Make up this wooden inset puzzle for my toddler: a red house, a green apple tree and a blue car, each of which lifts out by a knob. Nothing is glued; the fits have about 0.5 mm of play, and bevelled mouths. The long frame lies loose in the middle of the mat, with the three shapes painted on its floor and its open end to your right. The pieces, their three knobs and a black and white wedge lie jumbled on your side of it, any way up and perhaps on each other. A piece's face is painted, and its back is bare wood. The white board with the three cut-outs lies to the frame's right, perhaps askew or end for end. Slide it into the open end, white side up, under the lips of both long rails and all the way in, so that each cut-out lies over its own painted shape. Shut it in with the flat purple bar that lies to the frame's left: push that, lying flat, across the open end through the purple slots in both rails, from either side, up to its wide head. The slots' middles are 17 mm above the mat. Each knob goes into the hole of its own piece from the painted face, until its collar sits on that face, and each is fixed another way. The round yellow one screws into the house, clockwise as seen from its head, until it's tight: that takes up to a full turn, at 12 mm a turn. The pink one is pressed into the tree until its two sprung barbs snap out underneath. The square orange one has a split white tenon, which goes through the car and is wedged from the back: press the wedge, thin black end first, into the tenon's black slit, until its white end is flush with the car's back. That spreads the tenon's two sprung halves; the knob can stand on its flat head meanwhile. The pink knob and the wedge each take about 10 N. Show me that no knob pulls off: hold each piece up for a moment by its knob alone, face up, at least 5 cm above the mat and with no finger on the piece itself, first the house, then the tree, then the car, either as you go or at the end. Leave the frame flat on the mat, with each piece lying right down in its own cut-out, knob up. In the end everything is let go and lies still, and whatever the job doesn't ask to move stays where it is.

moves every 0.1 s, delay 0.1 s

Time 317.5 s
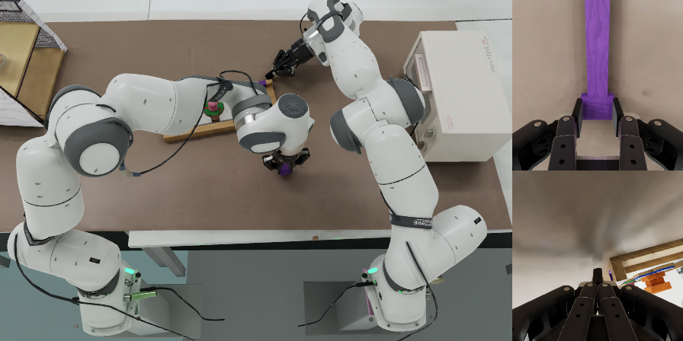C566 R508797473423555469520474405000e571715384 L522797386500600499598500520034e420678354

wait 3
L502499502
L503499504
L502499506
L502499507
L503499508
L503498508
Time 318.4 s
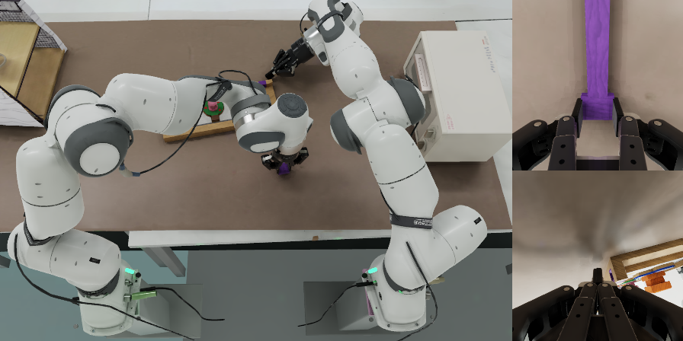C566 R508796474423555469520474405000e571715384 L521797387500600499598500521034e420678354

L504498507
L504498507
L504498507
L504498507
L504498506
L504499505
L503500501
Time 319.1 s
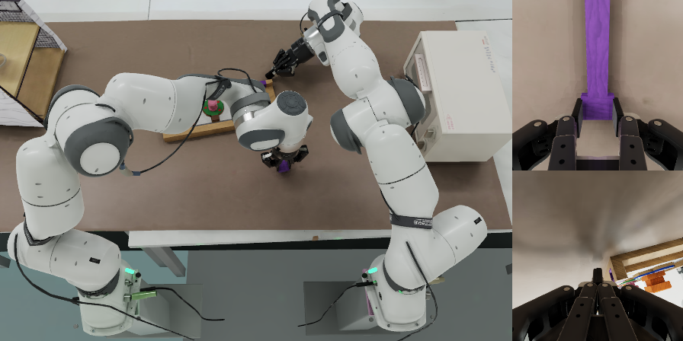C566 R508796474423555469520474405000e571715384 L521797389500600500598500521034e420678354

L504501499
L504501499
L504502499
L504502498
L504502498
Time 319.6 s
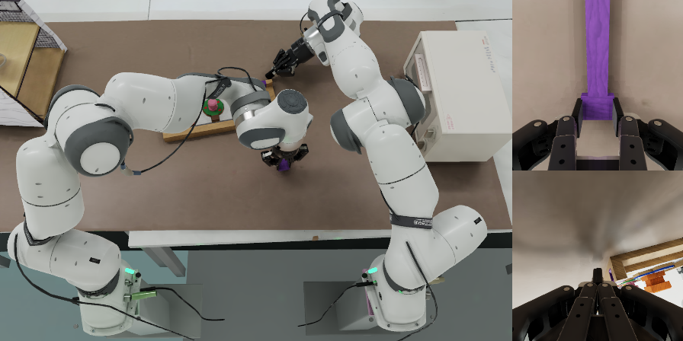C566 R508796474423555469520474405000e571715384 L522796390500600500598500521034e420678354

L503502497
L503502497
L503502497
L503502497
L503502497
L503501497
L502501497
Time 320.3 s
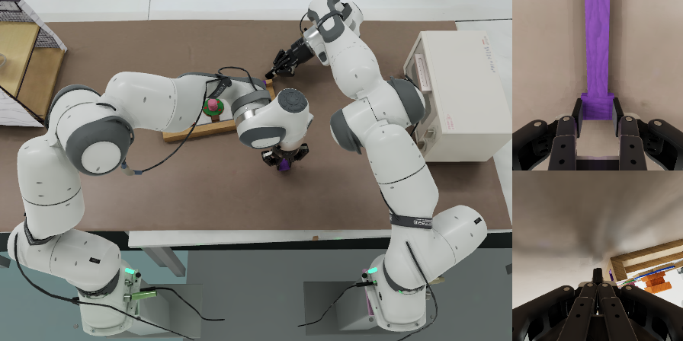C566 R508797474423555469520474405000e571716385 L522797390500600499598500521033e420679354

L502500497
L502499498
hold
L501498501
L500498502
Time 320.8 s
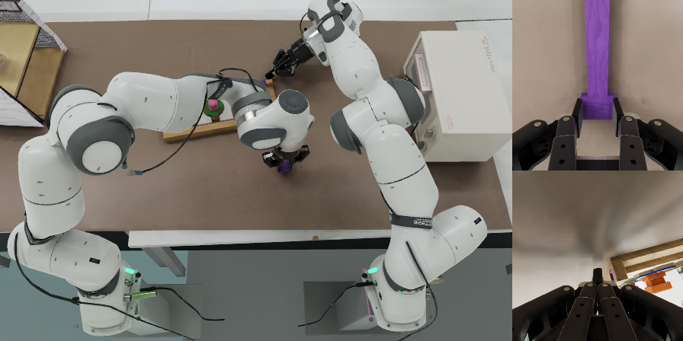C566 R508797474423555469520474405000e571716385 L522797389500600498598500520033e421679355

L500499502
L500499505501499500490
L499499508
L499499508
L498499510
L497499513
L496500514
L495501515
L494501516
L493502515
